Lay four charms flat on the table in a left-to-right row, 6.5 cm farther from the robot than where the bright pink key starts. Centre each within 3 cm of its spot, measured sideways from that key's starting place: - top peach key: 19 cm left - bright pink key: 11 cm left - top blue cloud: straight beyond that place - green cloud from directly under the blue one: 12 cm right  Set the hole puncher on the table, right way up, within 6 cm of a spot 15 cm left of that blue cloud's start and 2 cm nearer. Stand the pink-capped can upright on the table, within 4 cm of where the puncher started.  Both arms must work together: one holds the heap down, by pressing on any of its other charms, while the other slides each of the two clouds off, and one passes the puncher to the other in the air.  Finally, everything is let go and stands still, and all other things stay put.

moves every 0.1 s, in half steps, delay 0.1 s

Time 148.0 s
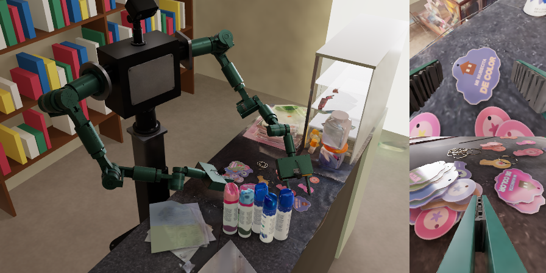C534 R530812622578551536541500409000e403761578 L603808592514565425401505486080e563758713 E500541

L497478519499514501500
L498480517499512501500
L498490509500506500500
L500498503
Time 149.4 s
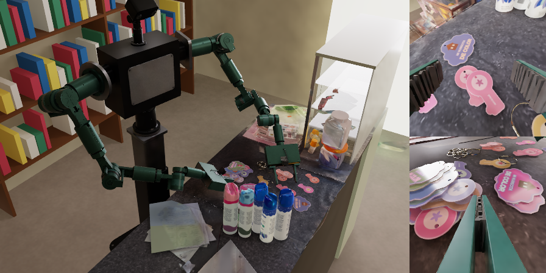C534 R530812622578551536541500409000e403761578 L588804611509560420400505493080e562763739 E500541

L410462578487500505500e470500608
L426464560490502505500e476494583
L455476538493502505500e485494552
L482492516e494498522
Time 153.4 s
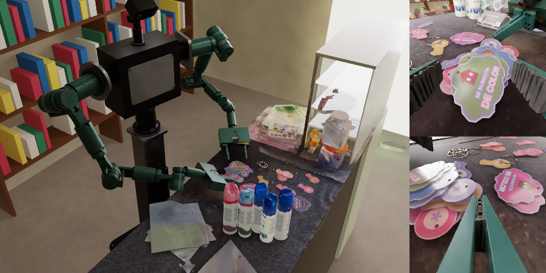C534 R530812622578551536541500409000e403761578 L538806654508540409400498491080e490761778 E500541

L498506496
L498504496e513502506
L501502496503500500500e519502509
L501504499
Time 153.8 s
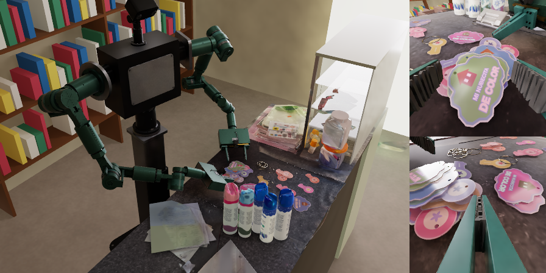C534 R530812622578551536541500409000e403761578 L538807653508541409401497490080e491761777 E500541

L500504497
L500504497
hold
L500504500
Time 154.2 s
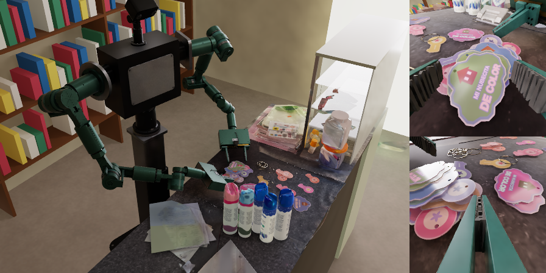C534 R530812622578551536541500409000e403761578 L538808653508543410400498491080e492762778 E500541

L500504500
L500504500
L501504499e517500510
L501504499e520500510
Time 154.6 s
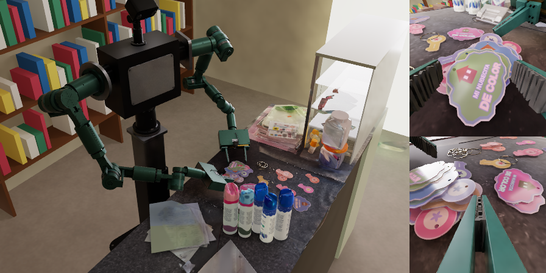C534 R530812622578551536541500409000e403761578 L538809653508542410400497490080e493762778 E500541

hold
hold
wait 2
L500504500
L500506500
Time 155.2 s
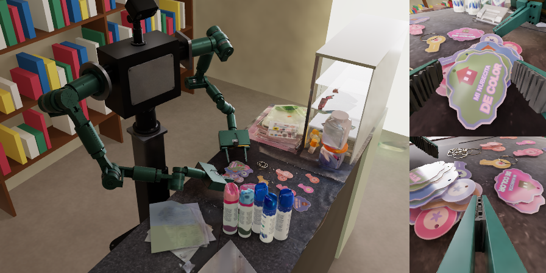C534 R530812622578551536541500409000e403761578 L538809653508542410400498491080e495762779 E500541

L499504501
hold
hold
hold
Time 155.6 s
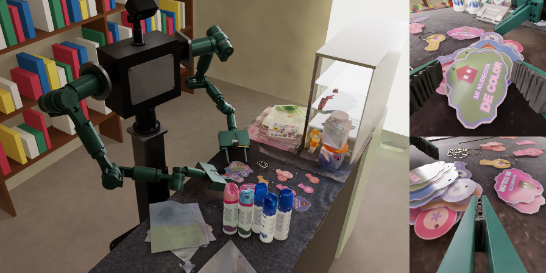C534 R530812622578551536541500409000e403761578 L538810653508542410400498490080e495762779 E500541

hold
L501500499501500499495
L500500500501500499495
L500500500500500500492
L500502500500500500493
L500500500500500500495
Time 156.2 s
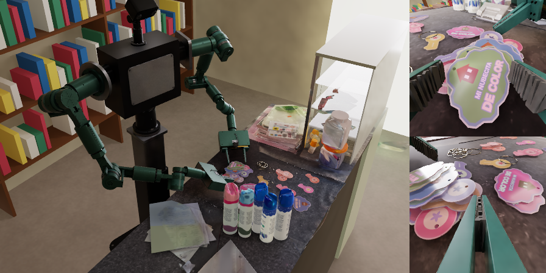C534 R530812622578551536541500409000e403761578 L538810653508543410400498491075e495762779 E500541

L501500501500500500495
L500500500500500500495
L500496500500500500506
L500492500
L500492500
L500492500
